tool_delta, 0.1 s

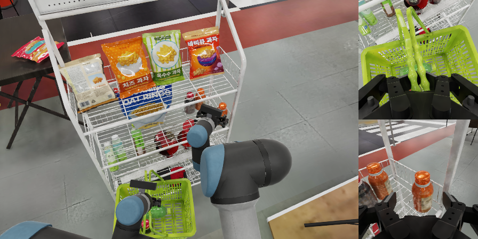R 169 871 766, 39 45 81, 90 2 -44, 77. L -131 955 381, 7 88 46, 99 0 -15, 0. Camera 1656, -1 77 64, 100 1 0

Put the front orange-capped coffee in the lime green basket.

R495496513488505504501 L500500500
